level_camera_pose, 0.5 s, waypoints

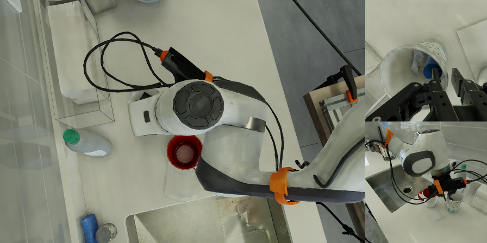R -52 782 153, -22 96 16, 81 27 -52, 19. Camera 889, 0 99 17, 100 0 0
R487696288478596516581527448019

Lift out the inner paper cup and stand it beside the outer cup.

R486696287477596515581528448026
